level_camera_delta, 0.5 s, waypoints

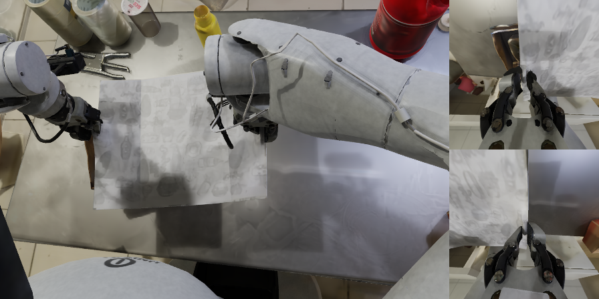R -47 657 226, -1 100 0, 100 1 -2, 9. L -398 657 251, 1 100 0, 100 -1 5, 9. Camera 863, -17 95 27, 98 18 0

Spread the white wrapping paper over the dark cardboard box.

R428501521501488499491 L426500484501488500491
